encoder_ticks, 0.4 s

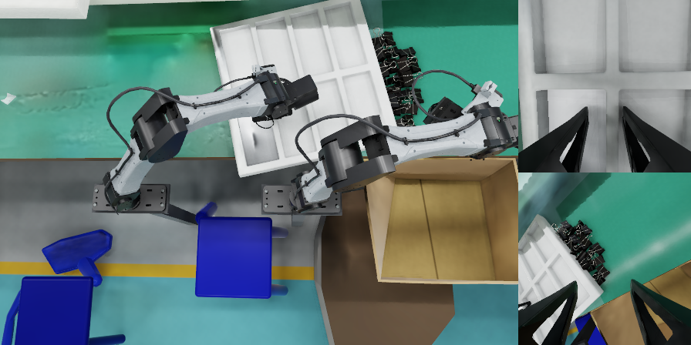R joints -77 100 83 -63 -33 -39, 171 -555 151, 57 -2 -82, -47 -82 -31, 72. L joints -65 130 103 -62 -23 -76, 250 -139 32, 37 15 -92, 22 -97 -7, 48. Camera -140 -198 1041, 20 8 -98, 2 -100 -7
1175,3182,2990,1334,1669,1607,72,1311,3525,3223,1343,1782,1178,48

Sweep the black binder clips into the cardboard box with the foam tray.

1295,3168,2967,1308,1768,1389,59,1316,3502,3311,1260,1800,1183,50
